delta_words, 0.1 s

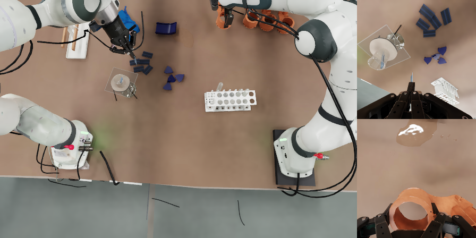R 225 1042 781, 0 100 -7, -14 7 99, 77. L -198 895 504, 35 86 -36, 69 3 72, 1. Camera 1154, -1 97 25, 100 1 0

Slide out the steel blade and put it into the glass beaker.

R right 19 down 7 away 23 tipnear 1 cw 2 close 38 L left 19 up 1 near 14 cw 3 tipright 1 close 1
